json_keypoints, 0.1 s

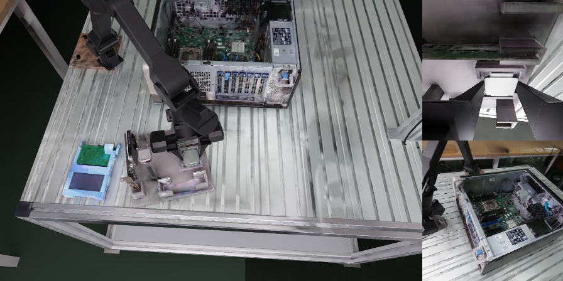R 447 -76 25, 28 -20 -94, 59 81 0, 42. Camera 710 -277 749, -31 34 -89, 74 67 0
{"arm": {"points": [414.0, -51.5, 138.1, 428.8, -100.9, 25.4, 465.5, -50.5, 25.3]}}

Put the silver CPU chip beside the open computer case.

{"arm": {"points": [414.3, -51.4, 146.4, 430.2, -98.5, 33.5, 463.7, -52.5, 33.4]}}
